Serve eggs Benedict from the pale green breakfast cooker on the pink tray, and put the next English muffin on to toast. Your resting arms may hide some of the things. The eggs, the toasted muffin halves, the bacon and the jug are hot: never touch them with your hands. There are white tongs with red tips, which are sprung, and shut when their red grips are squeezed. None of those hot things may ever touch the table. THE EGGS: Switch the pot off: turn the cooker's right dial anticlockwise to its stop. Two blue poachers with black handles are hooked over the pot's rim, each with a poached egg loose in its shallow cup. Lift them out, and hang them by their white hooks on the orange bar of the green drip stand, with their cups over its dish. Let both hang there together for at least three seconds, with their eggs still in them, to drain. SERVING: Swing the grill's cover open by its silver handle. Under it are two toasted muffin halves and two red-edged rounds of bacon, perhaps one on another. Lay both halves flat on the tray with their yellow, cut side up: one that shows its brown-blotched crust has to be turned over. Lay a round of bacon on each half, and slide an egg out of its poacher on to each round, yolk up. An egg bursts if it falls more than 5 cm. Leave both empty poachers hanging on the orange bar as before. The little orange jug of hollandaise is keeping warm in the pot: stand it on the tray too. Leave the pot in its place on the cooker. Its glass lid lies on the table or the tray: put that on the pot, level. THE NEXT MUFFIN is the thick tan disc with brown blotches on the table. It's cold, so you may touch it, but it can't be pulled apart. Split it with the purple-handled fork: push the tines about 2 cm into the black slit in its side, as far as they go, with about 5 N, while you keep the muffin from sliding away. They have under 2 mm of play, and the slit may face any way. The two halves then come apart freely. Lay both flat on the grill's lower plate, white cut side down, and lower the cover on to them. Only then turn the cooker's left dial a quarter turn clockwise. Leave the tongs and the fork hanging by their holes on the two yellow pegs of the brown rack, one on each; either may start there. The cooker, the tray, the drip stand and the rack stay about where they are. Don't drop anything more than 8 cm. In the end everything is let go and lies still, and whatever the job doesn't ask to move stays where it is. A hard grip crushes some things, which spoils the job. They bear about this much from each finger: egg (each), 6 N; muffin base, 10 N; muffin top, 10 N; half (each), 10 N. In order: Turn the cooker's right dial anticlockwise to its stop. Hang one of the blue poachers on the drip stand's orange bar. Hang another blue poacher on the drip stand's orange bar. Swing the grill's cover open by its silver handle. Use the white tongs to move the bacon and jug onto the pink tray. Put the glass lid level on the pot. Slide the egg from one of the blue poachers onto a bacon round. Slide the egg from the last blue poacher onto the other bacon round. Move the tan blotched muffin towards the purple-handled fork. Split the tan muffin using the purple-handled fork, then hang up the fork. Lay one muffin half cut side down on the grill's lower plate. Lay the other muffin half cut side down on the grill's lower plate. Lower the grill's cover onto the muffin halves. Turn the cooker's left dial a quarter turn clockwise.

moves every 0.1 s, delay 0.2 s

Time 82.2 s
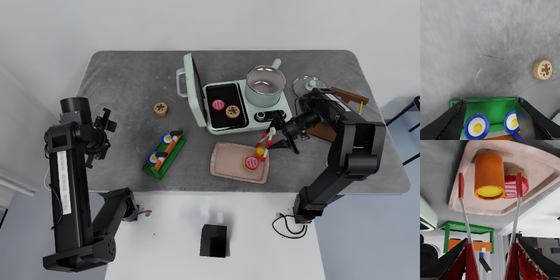C561 R548689349427567484519497402045 L419665342491587549534457584045

hold
hold
hold
R500492500
